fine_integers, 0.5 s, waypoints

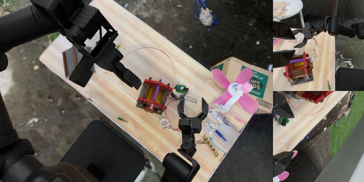R 604 -169 158, 83 38 -40, 54 -72 44, 86. L 435 72 434, 5 -65 -76, -8 76 -65, 28. Camera 342 -12 985, 14 11 -98, 62 -78 0
60379,-16921,15804,23188,11613,16907,8552,43476,7152,43447,-1525,29260,-10756,2754

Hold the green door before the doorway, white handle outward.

61135,-14052,5294,29035,7583,16664,8661,43476,7151,43435,-1516,29274,-10741,2780
